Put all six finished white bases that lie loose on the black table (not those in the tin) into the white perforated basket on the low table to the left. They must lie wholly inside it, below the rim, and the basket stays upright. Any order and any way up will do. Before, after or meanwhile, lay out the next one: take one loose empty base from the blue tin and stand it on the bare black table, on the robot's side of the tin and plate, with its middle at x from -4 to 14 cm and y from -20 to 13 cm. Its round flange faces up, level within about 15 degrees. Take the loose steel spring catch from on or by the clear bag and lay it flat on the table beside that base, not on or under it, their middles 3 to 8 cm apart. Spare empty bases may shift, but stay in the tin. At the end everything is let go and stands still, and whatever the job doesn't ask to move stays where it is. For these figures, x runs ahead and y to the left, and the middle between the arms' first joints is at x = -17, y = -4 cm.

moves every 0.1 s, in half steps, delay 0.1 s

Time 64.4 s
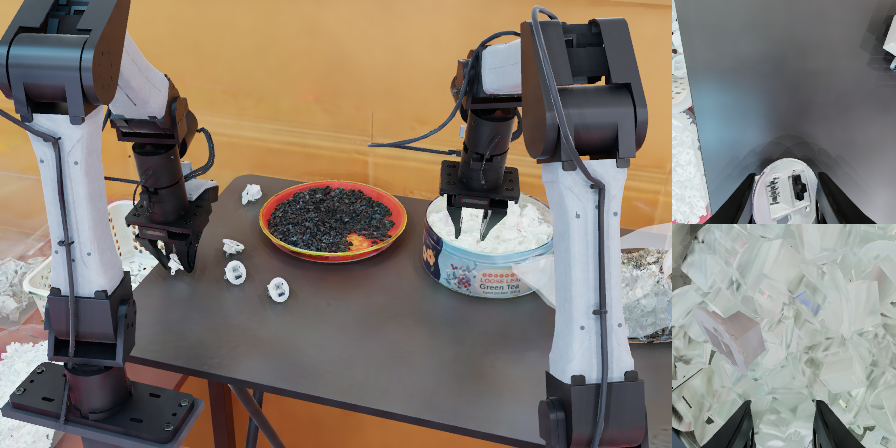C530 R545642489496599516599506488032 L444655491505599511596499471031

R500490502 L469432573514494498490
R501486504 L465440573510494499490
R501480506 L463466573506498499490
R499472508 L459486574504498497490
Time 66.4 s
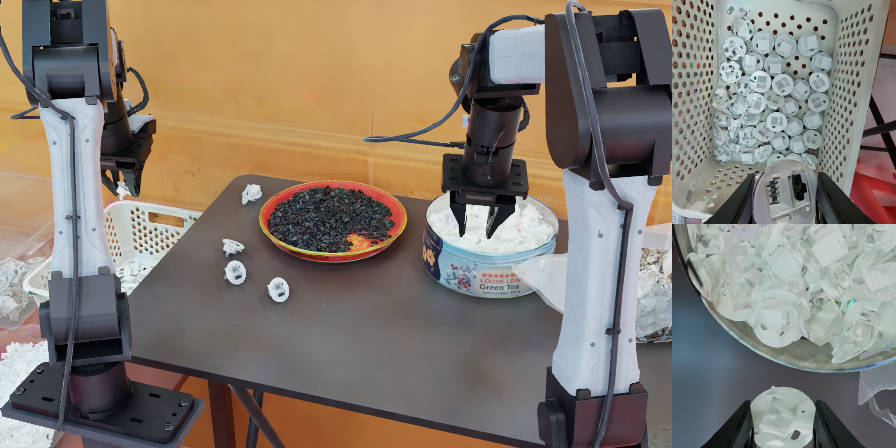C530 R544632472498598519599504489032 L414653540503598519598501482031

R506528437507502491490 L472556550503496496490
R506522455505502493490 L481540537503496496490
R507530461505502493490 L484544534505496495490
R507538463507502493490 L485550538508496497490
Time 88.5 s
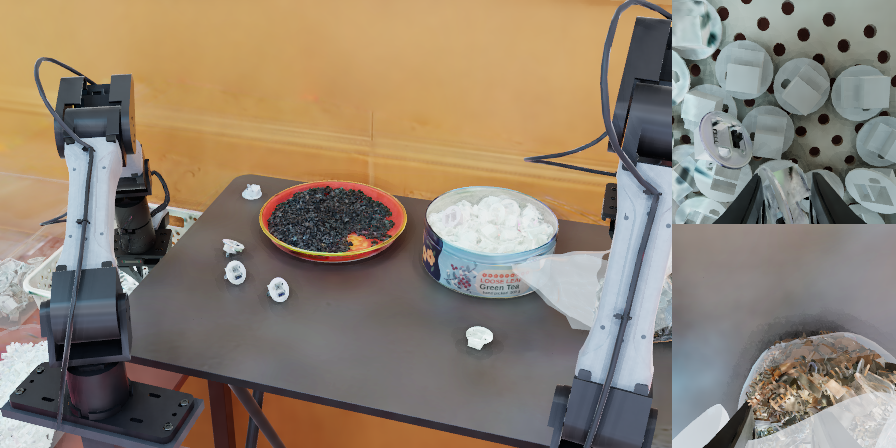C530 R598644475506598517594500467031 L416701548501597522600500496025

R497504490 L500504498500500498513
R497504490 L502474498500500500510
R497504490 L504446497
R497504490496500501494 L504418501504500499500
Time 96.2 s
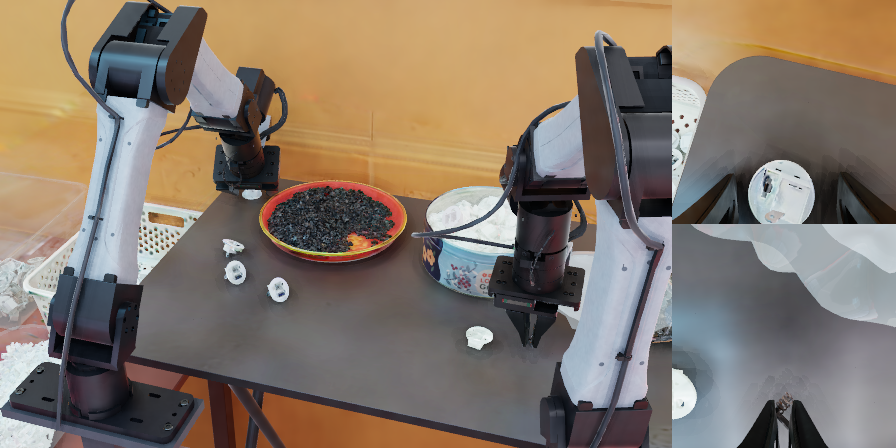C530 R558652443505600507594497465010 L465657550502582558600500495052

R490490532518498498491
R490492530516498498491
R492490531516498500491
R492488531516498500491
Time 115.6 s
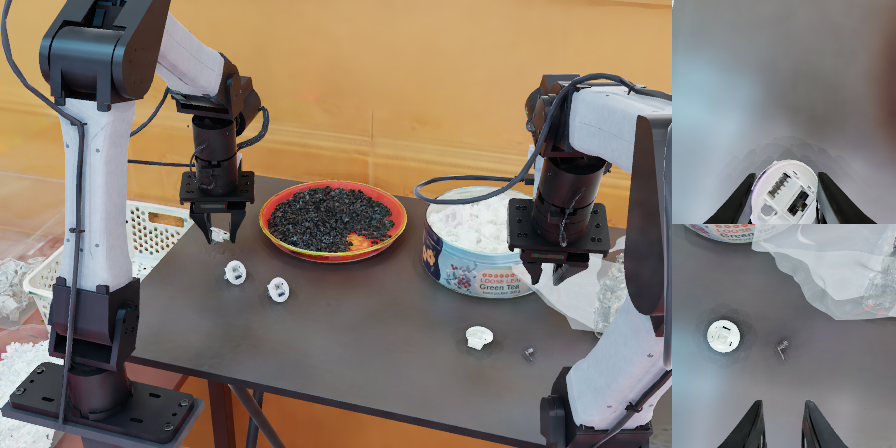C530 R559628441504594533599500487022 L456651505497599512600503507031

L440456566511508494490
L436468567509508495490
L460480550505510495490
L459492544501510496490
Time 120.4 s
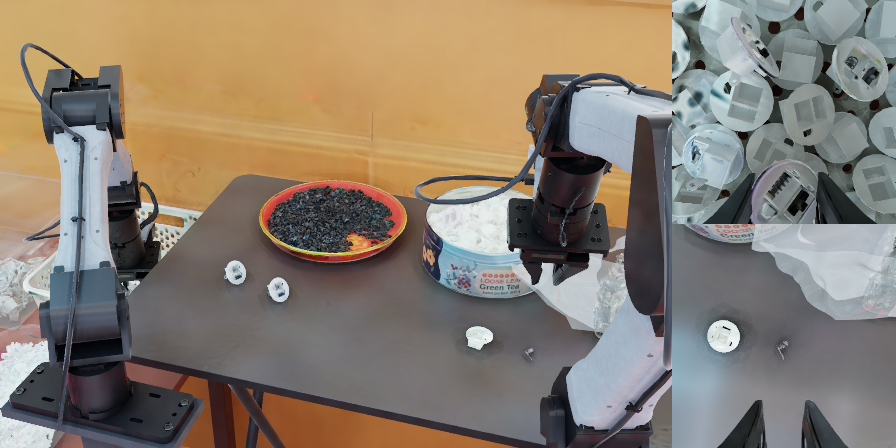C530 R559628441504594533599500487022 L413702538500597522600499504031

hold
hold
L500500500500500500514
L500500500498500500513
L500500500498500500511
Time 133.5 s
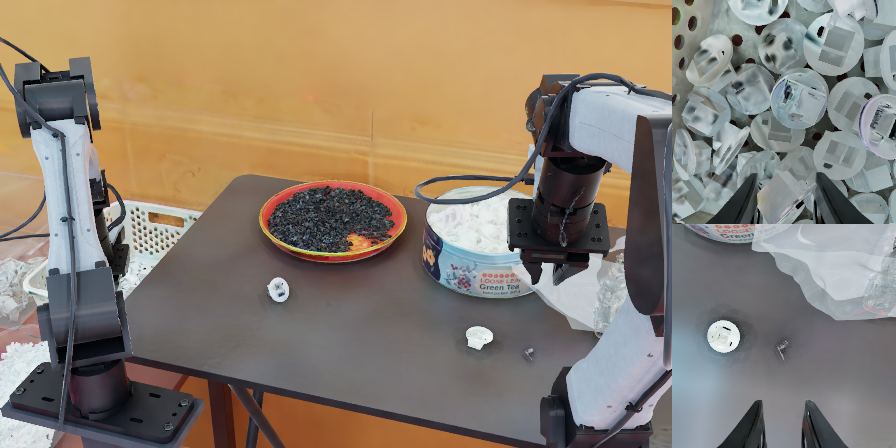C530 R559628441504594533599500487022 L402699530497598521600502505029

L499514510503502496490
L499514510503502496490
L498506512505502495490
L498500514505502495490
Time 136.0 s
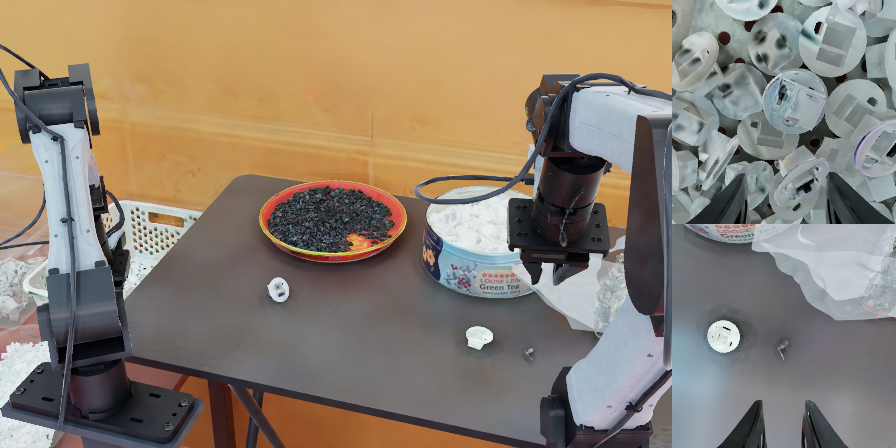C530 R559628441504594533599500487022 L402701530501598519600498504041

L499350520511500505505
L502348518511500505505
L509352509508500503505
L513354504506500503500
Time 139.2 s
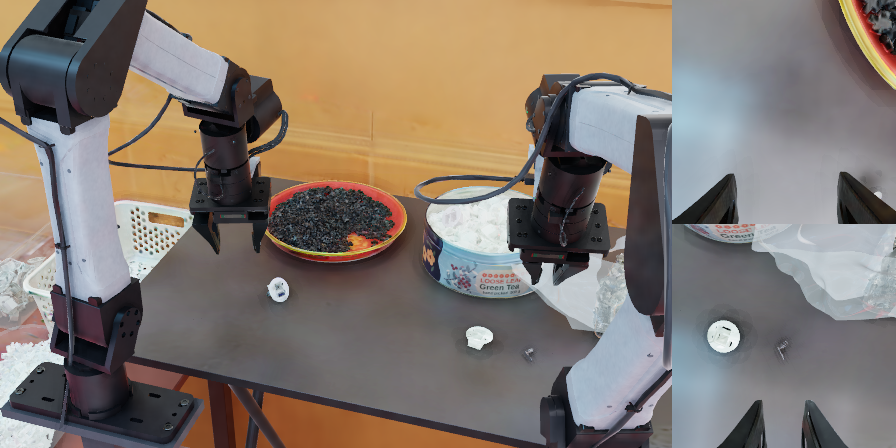C530 R559628441504594533599500487022 L466646487502599515600498499052

L537492457504490503500
L520492471506490503500
L513492476506490503500
L509492477507490505500
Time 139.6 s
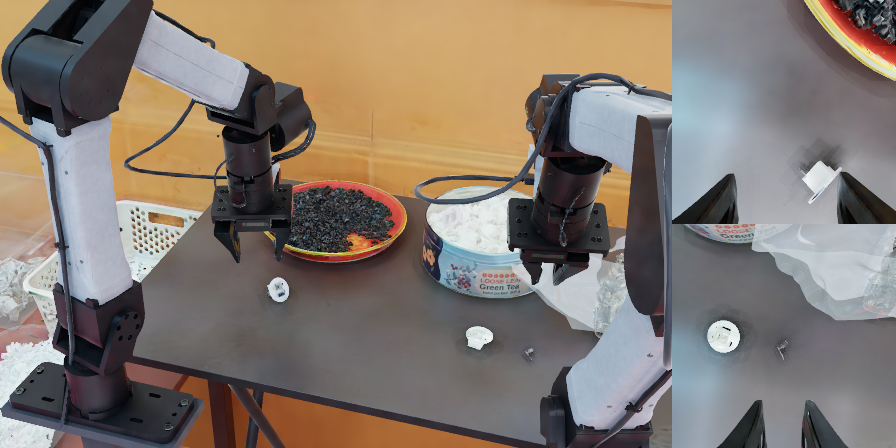C530 R559628441504594533599500487022 L473646482502599514600498501052

L511492474505492505500
L509490479504494503500
L506490485506494503500
L506490487506494503500
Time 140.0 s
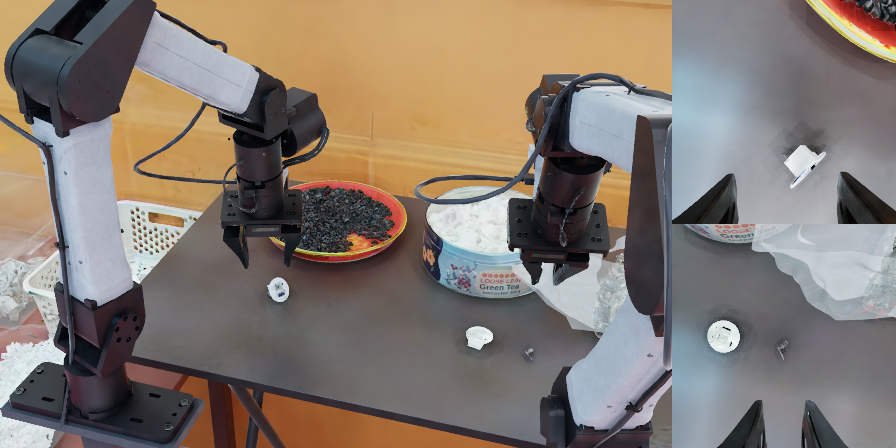C530 R559628441504594533599500487022 L476646478501599514600499502052

L506490487506494503500
L508490487506496503500
L507490491506496503500
L501490494506496503500
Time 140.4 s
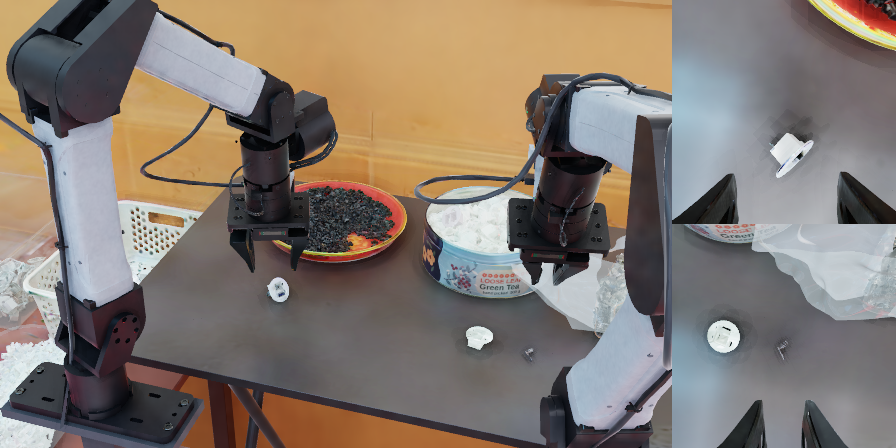C530 R559628441504594533599500487022 L479646476501599513600499502052

L498490498508496503500
L496490501508496503500
L496490501506496503500
L494490501506496503500
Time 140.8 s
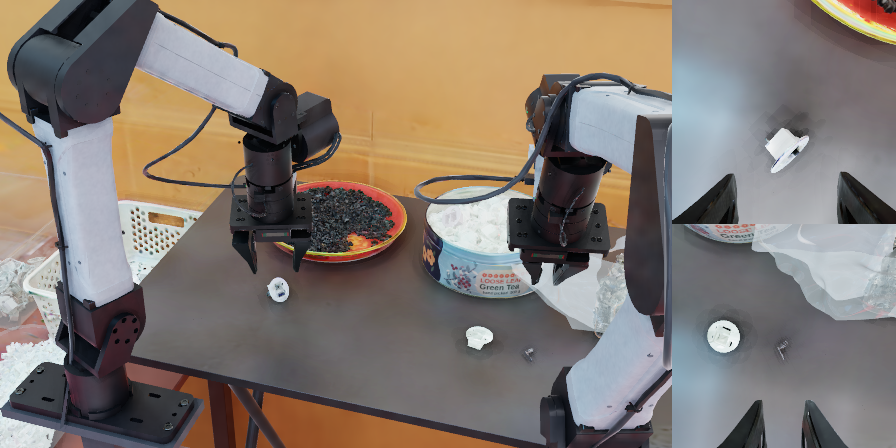C530 R559628441504594533599500487022 L479646476501599513600499503052

L496490501506498503500
L496490501506498501500
L496490503
L496494501
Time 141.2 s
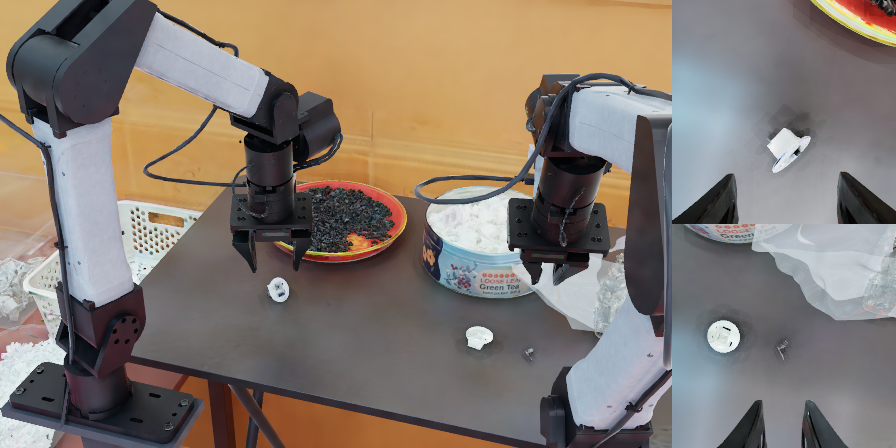C530 R559628441504594533599500487022 L479645476500599515600500504052

hold
L497502496
L497504496
L497504496
L497502496
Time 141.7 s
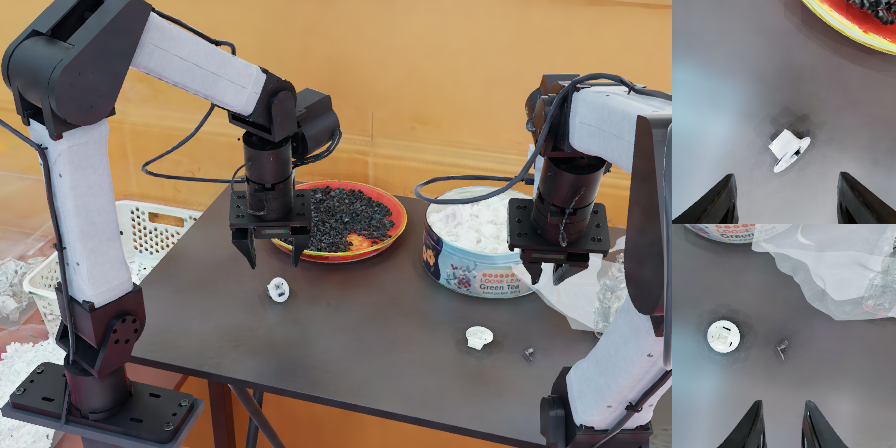C530 R559628441504594533599500487022 L479645476500599517600500504052

L500502498
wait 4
L504518499
L508534497
L508534497
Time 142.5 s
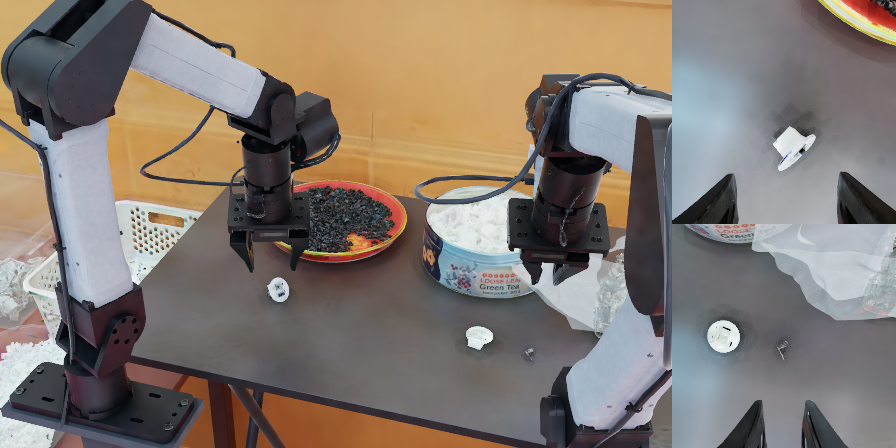C530 R559628441504594533599500487022 L478646475499599516600500504052

L504536501
L503538504
L501538504
L499534504
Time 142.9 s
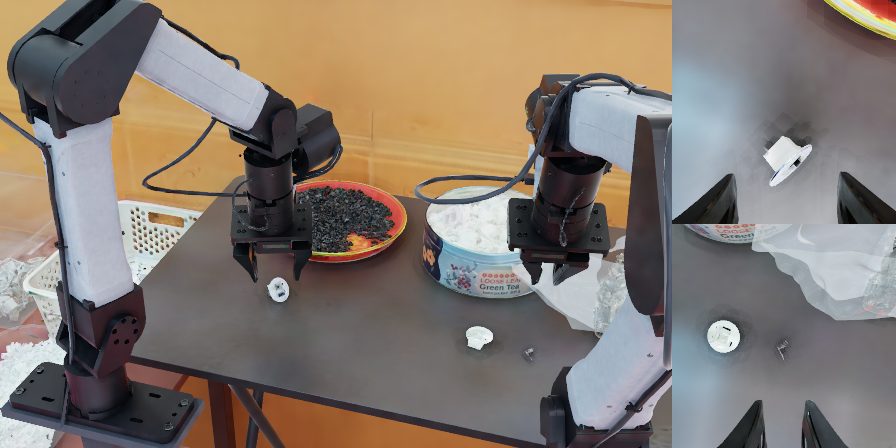C530 R559628441504594533599500487022 L479649475500598517600499504052

L499530504
L499530504
L499532504
L499530504
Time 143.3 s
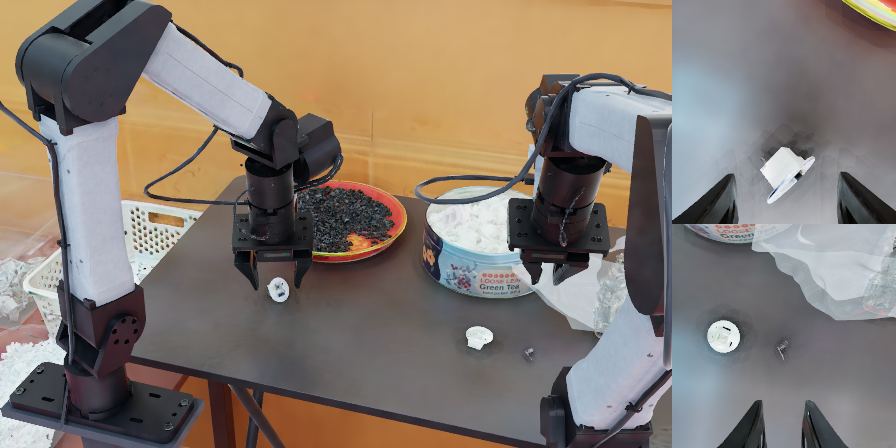C530 R559628441504594533599500487022 L479653476500599517600499504052

L499524504
L499518504
L499514504
L499514504
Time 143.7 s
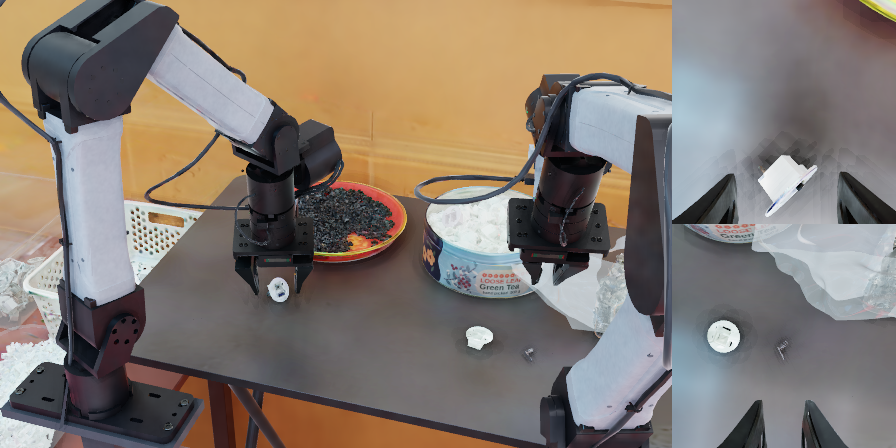C530 R559628441504594533599500487022 L479655476500599517600500504052

L499514504
L498510502
L498506502
hold
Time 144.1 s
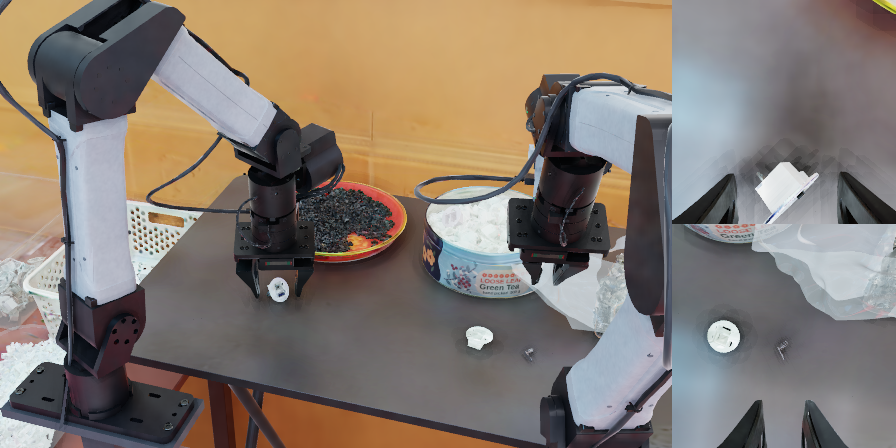C530 R559628441504594533599500487022 L479656476499599516600500504052

hold
hold
hold
hold
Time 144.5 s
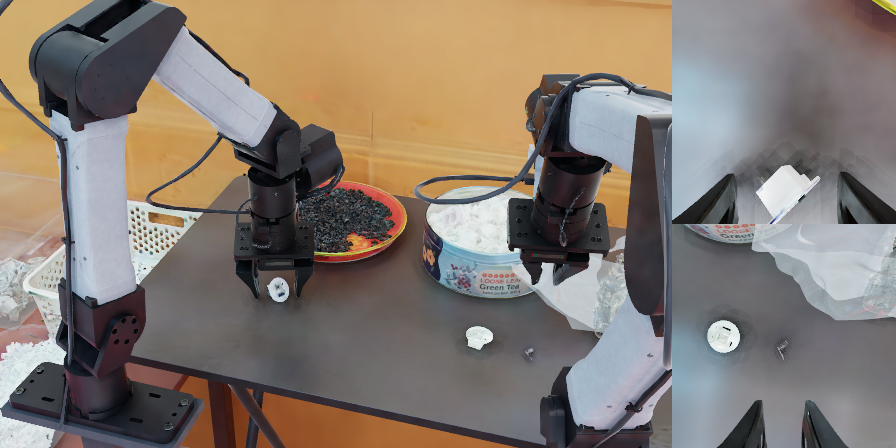C530 R559628441504594533599500487022 L479656476499599516600500504052

hold
L502500500500500500460
L502500500500500500460
L502500500500500500475
L502498500500500500478
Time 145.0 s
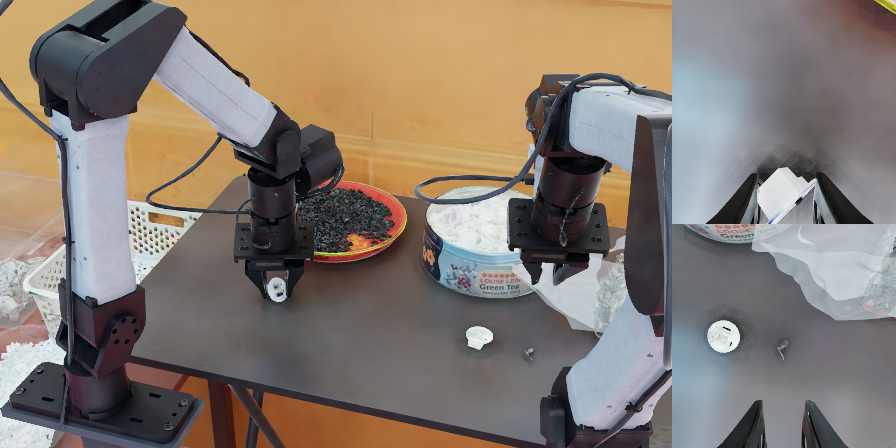C530 R559628441504594533599500487022 L479657476499599516600501504029

L502498500500500500479
L502498500500500500478
L495464505
L487430510502502500490
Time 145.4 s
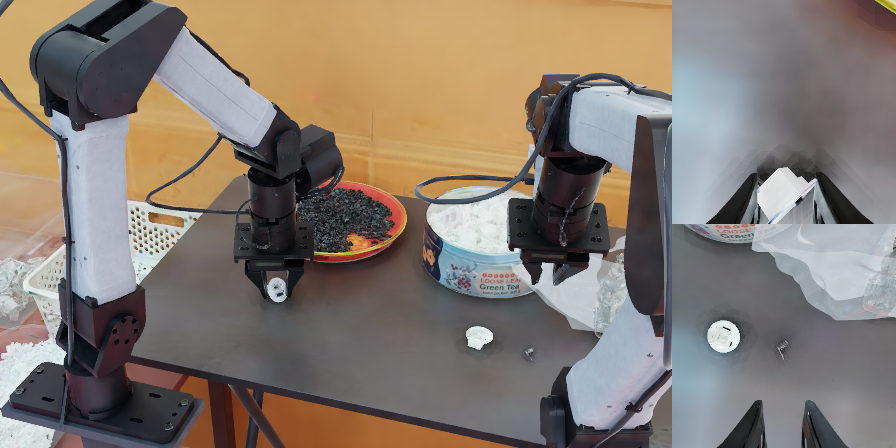C530 R559628441504594533599500487022 L479657476498599515600501504029

L474420534506504497490
L469418559513504490490
L463436555511506492490
L454458550507508495490
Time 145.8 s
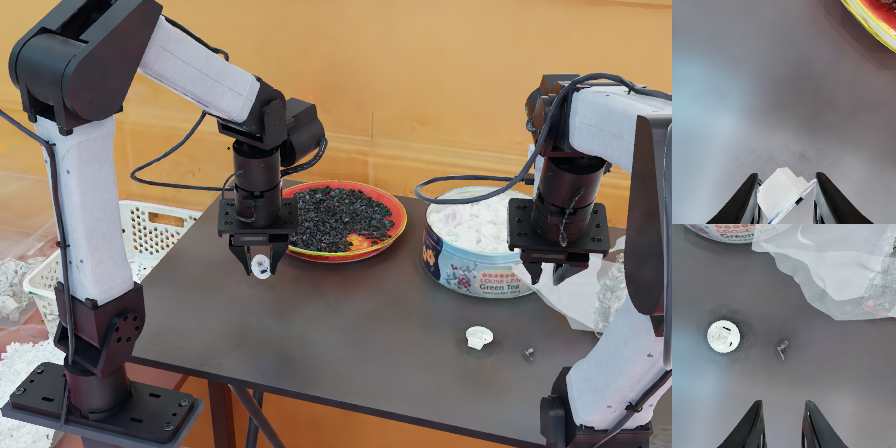C530 R559628441504594533599500487022 L473648480497599515600502506029

L451470555505510495490
L458474550505510495490
L456478550505512495490
L453482553505512495490
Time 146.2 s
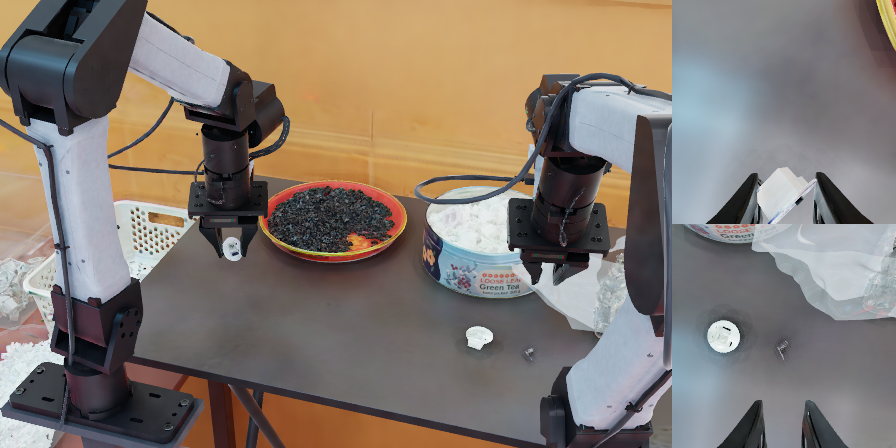C530 R559628441504594533599500487022 L463647487497599515600502506029

L455484554505510495490
L455486558508510497490
L452490561506512497490
L450490561506510497490
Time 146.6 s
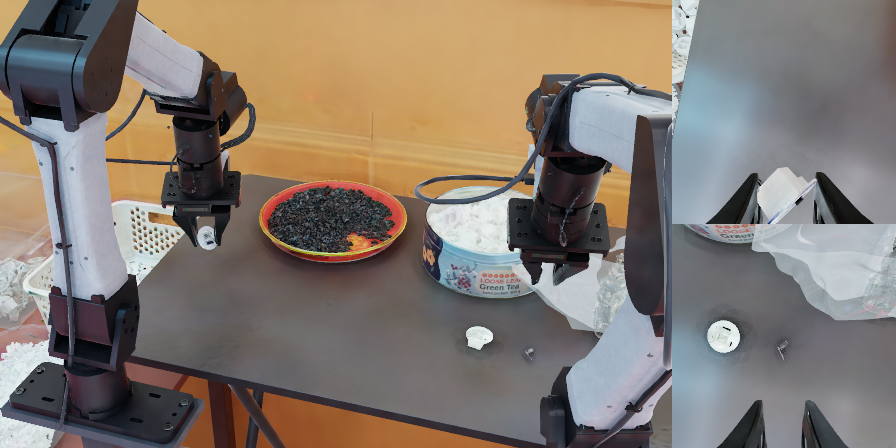C530 R559628441504594533599500487022 L454646493497599516600502505029

L448490563506512497490
L446488564505512495490
L443488568507510495490
L461488554508510497490
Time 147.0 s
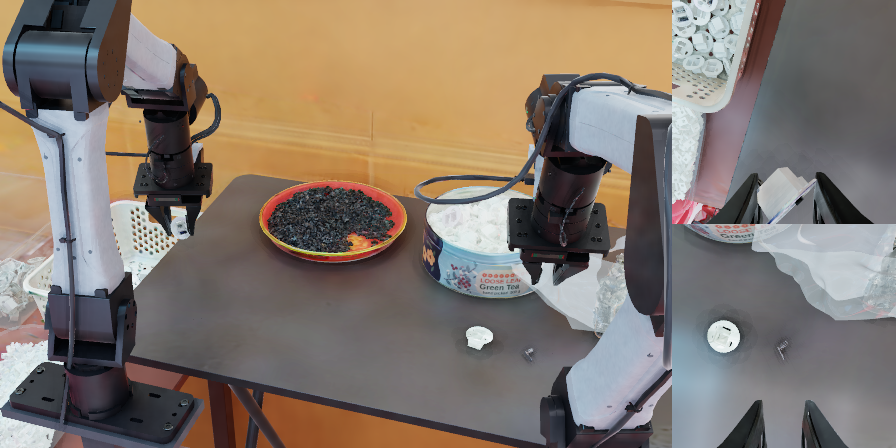C530 R559628441504594533599500487022 L442647502498599516600502504029

L462490551508510497490
L455492556506510497490
L440494566508508497490
L460492552506508497490
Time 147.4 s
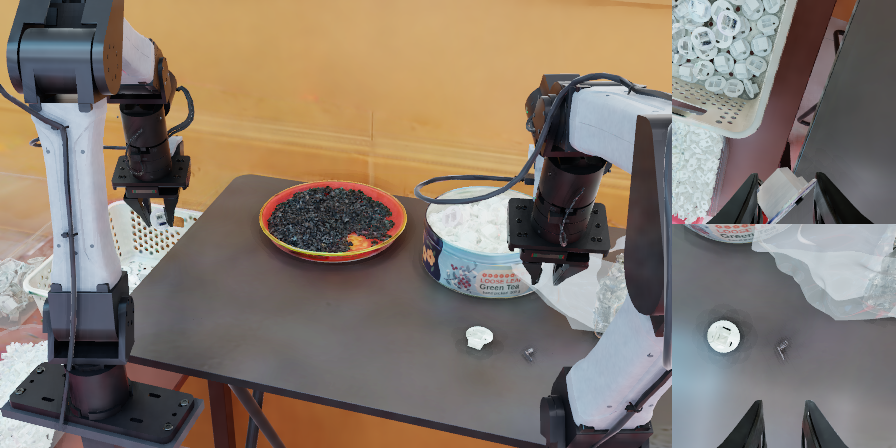C530 R559628441504594533599500487022 L433648509498599517600501502029

L464500549506510497490
L459506556508510497490
L453512553506508497490
L452524551506506497490
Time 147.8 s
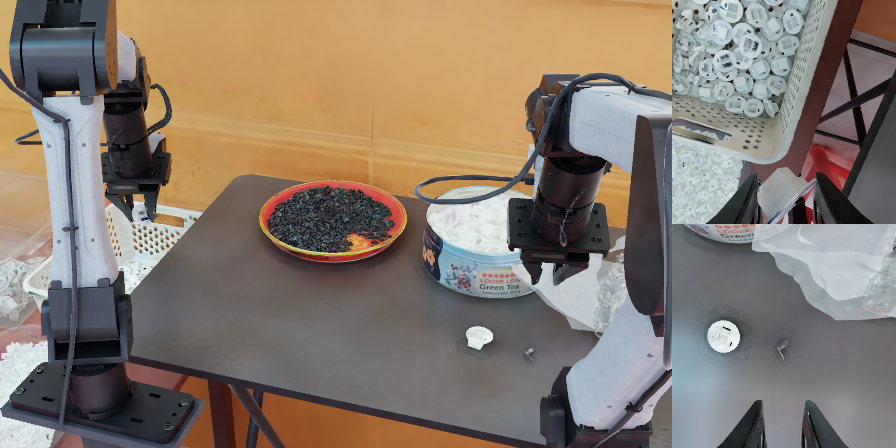C530 R559628441504594533599500487022 L425650516499598517600501500029

L457532554508508497490
L464528547508508497490
L469538538506508497490
L473546540508508497490
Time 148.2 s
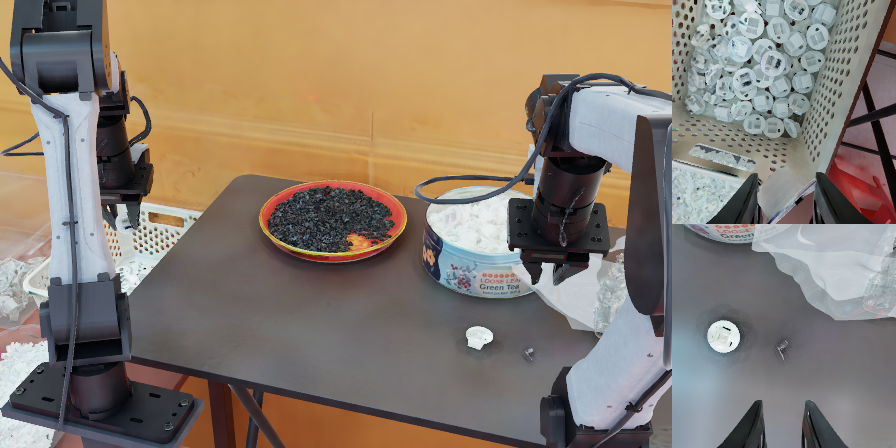C530 R559628441504594533599500487022 L417658522499598518600501499029

L477546537506506497490
L481556527504506497490
L484562528506506497490
L487562526506504497490
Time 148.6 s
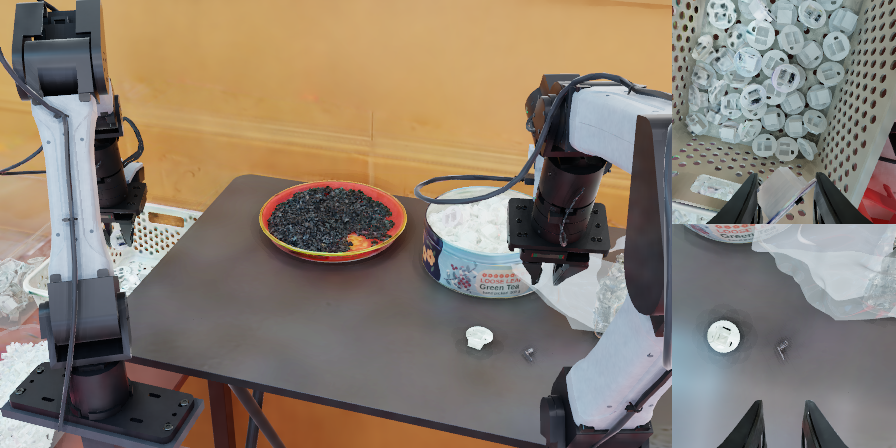C530 R559628441504594533599500487022 L413668526499598520600501497029

L492570515503504496490
L494572513503504496490
L497568506
L498572500
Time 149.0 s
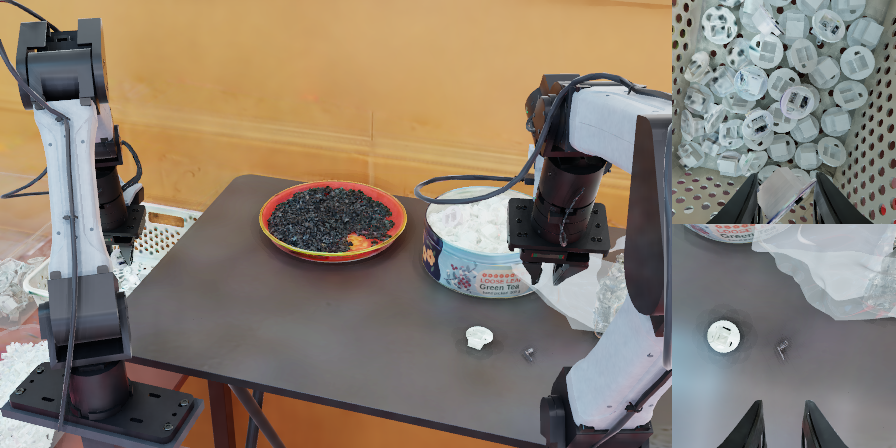C530 R559628441504594533599500487022 L411680529500597523600501495029

L500570500
L500564502499504496490
L500542502
L499530506
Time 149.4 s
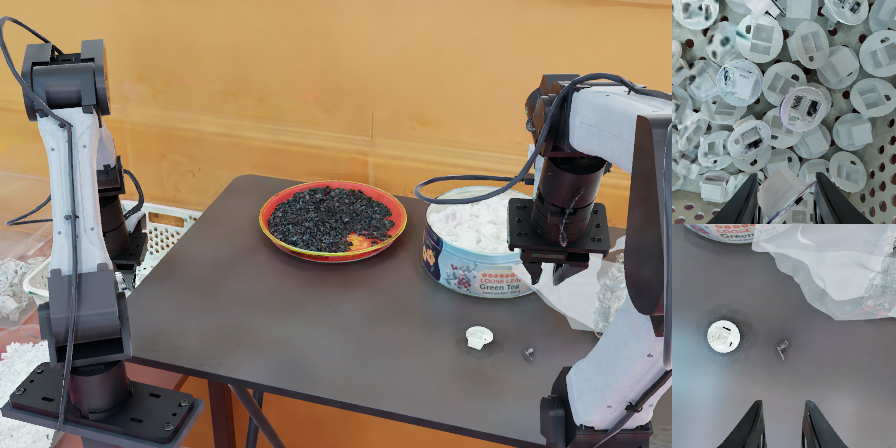C530 R559628441504594533599500487022 L411691528500598522600501495029

L498524512
L500524512
L500522512
L498516514
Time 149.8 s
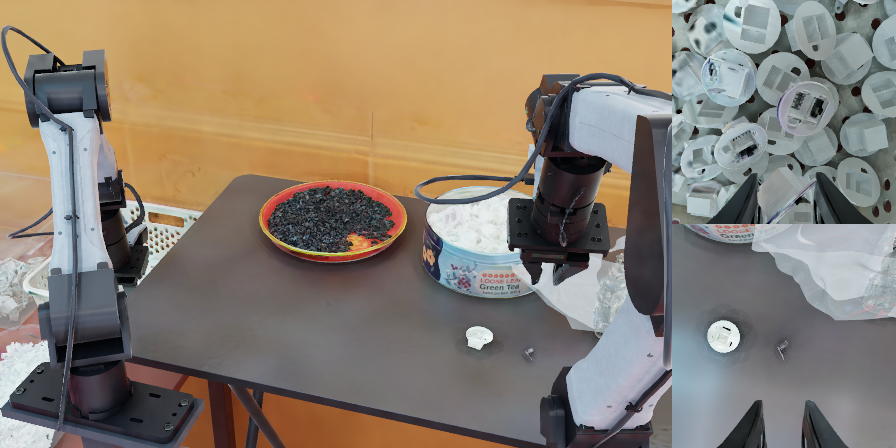C530 R559628441504594533599500487022 L411697527501598520600501494029

L498512518506500497490
L498512518506500497490
L498514516506500497490
L498512516
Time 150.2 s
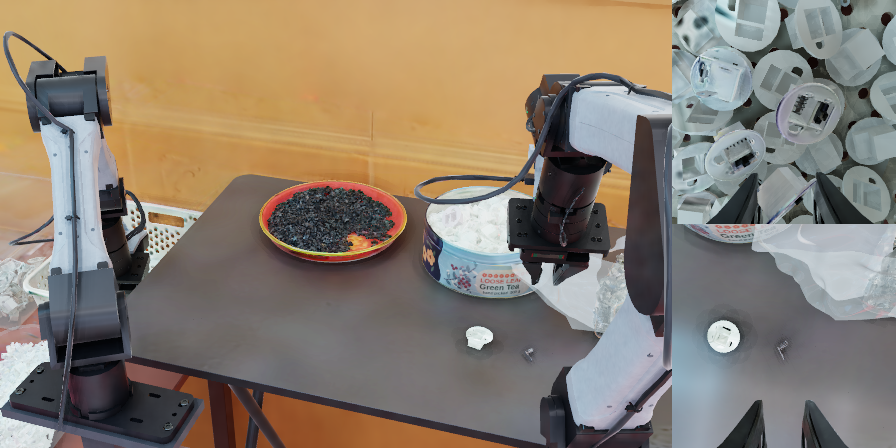C530 R559628441504594533599500487022 L411700527501598521600501494029

L500506514
L498500516
L498496516
L498496516
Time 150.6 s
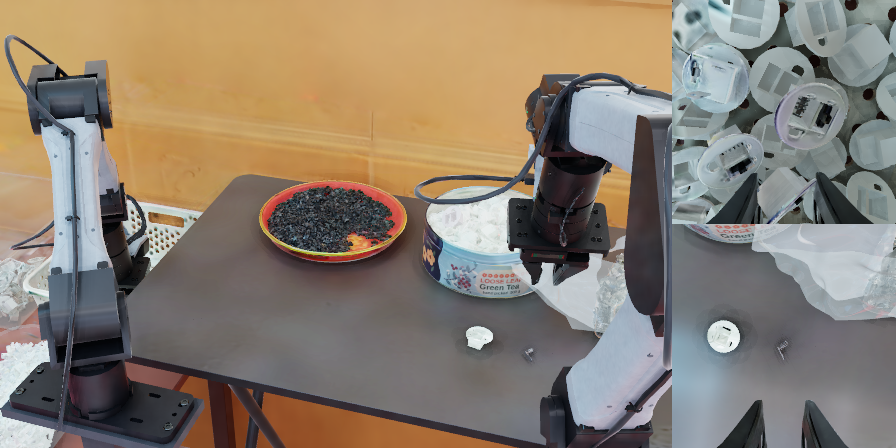C530 R559628441504594533599500487022 L411702527501598521600501494029

L498496516
L498496516
L500496512
L501498508
hold
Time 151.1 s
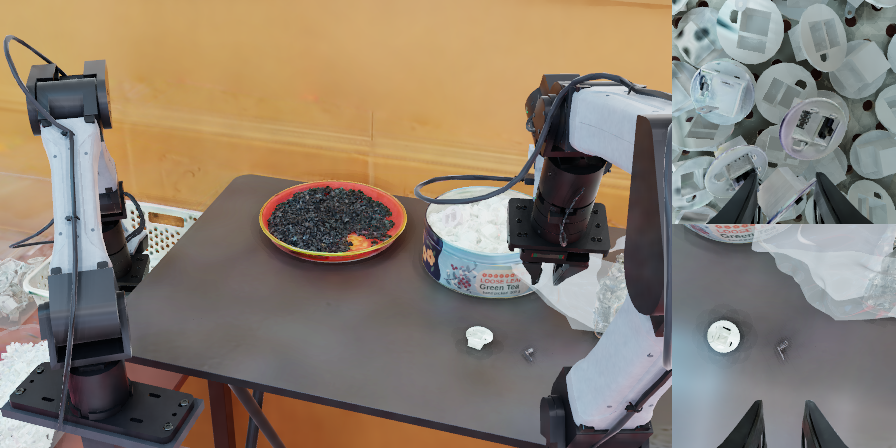C530 R559628441504594533599500487022 L410701529501597523600500494029

hold
hold
hold
hold
L500500498500500500514
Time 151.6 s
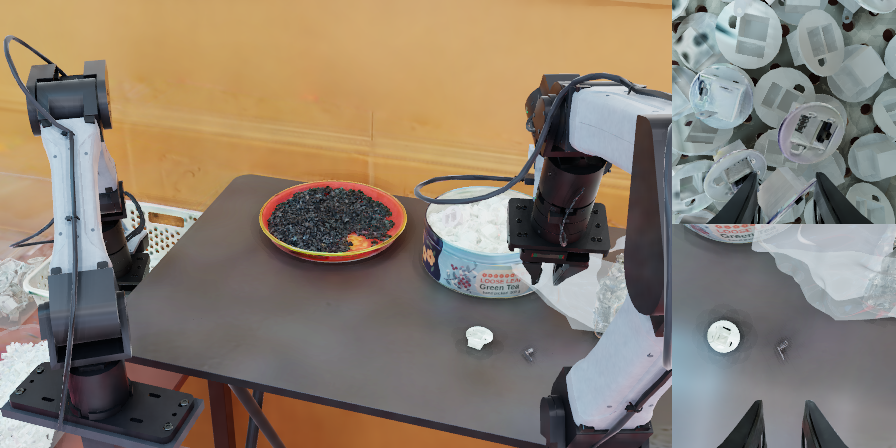C530 R559628441504594533599500487022 L411701529502597523600499494029

L500500498500500500513
L500500498500500500511
hold
hold
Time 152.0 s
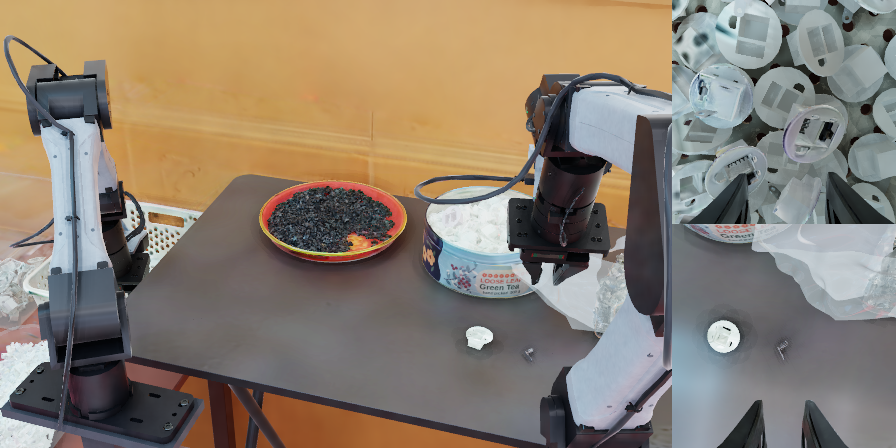C530 R559628441504594533599500487022 L411701529502597523600499494041

hold
L500472498
L499442496
L500408498
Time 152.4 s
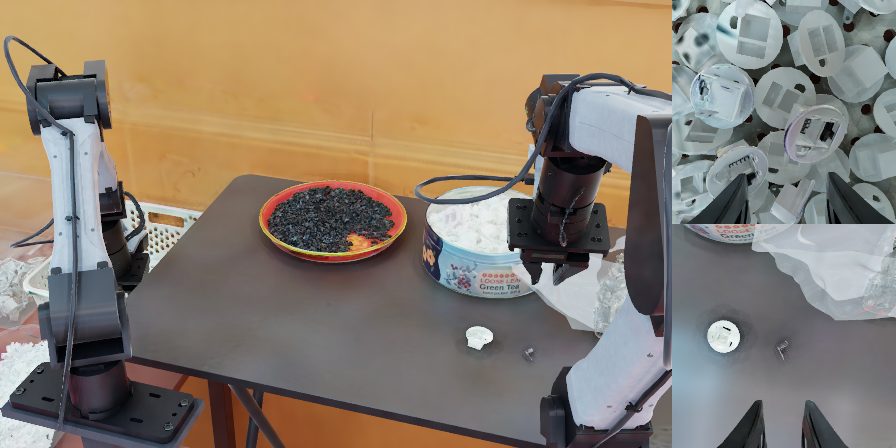C530 R559628441504594533599500487022 L411701528502598522600499494041

L497374508
L496352519508500503500
L498350514508500503500
L498346512506500503500
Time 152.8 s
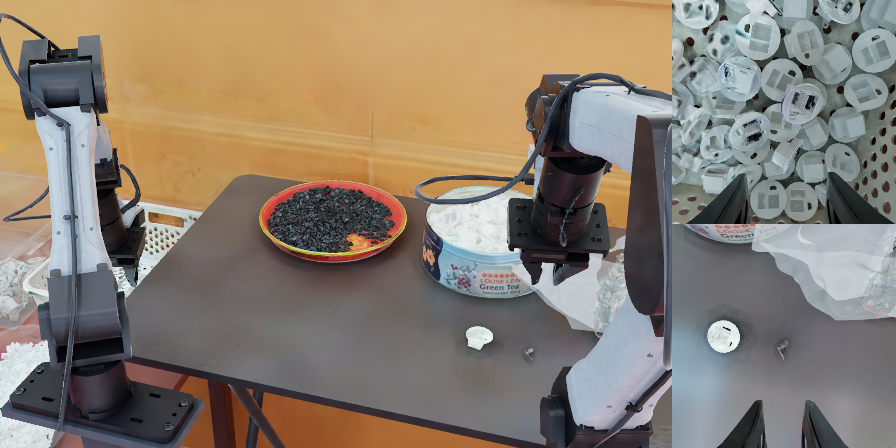C530 R559628441504594533599500487022 L411686528503598520600498494041

L496338517508500503500
L495374525513500504500
L494416527515500504500
L496456515508500503500
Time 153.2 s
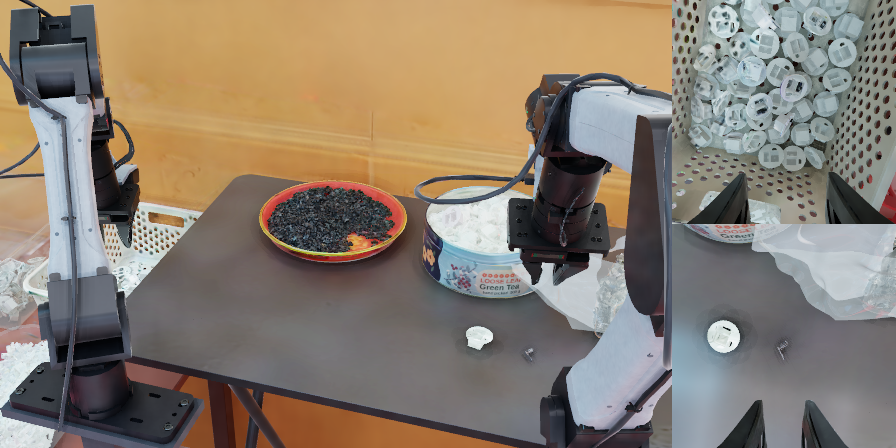C530 R559628441504594533599500487022 L411668528503598520600499494041

L499472504
L499472504
L499472504
L499472508506500503500
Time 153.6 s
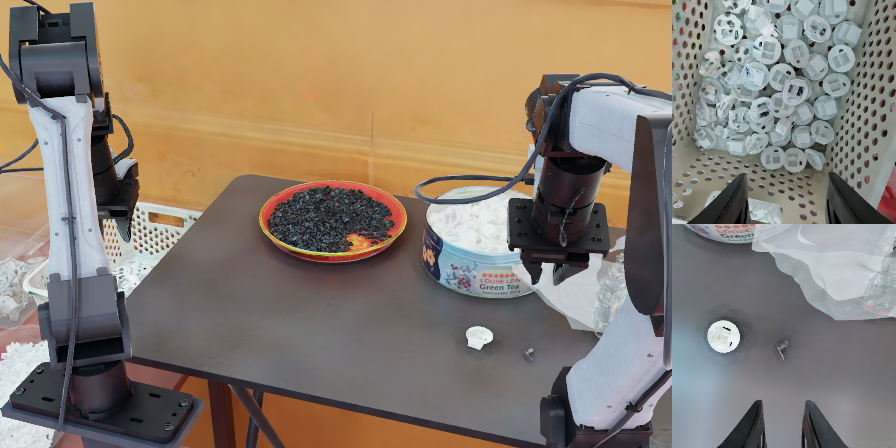C530 R559628441504594533599500487022 L411667528503598520600499494041

L497474508506500503500
L499482508
L501494504
L500500500
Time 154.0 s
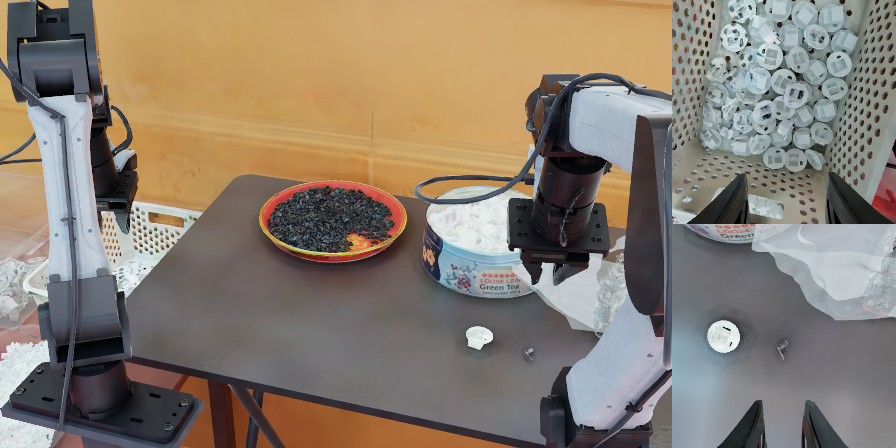C530 R559628441504594533599500487022 L410663529502597523600499494041

hold
hold
hold
hold
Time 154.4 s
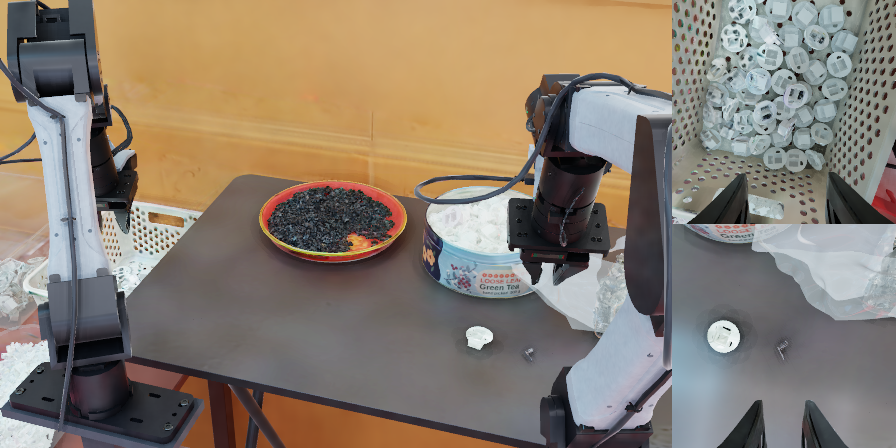C530 R559628441504594533599500487022 L410663529502597523600499494041

hold
hold
hold
hold
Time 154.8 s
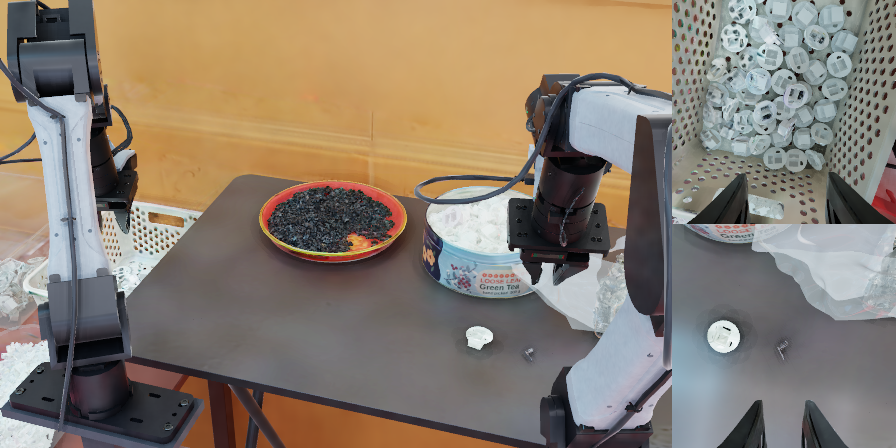C530 R559628441504594533599500487022 L410663529502597523600499494041

hold
hold
hold
hold
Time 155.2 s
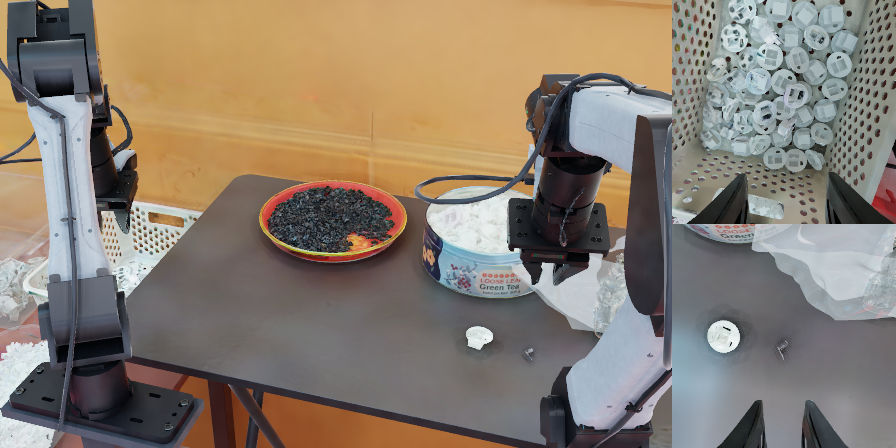C530 R559628441504594533599500487022 L410663529502597523600499494041

done
